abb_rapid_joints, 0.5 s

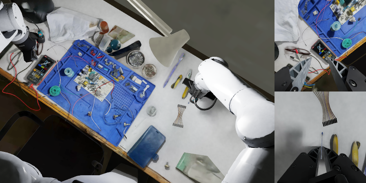R joints -2 -73 -56 -61 -3 -32 32, 452 -174 13, -5 1 -100, 22 97 0, 5. L joints 14 -17 8 -70 -12 27 -67, 370 507 118, -3 4 -100, -85 -53 0, 44. Camera 155 -15 965, 24 8 -97, 33 -94 0
T_ROB_R: MoveAbsJ [-2.0,-72.8,-55.9,-61.4,-2.8,-32.0,32.4], vmax, fine, tool0;
T_ROB_R: g_MoveTo 5.4;
T_ROB_L: MoveAbsJ [14.3,-16.6,8.1,-70.5,-12.5,27.1,-66.7], vmax, fine, tool0;
T_ROB_L: g_MoveTo 44.3;

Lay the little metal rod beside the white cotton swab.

T_ROB_R: MoveAbsJ [1.8,-71.3,-55.9,-65.4,-1.8,-31.8,34.1], vmax, fine, tool0;
T_ROB_R: g_MoveTo 17.0;
T_ROB_L: g_MoveTo 45.4;
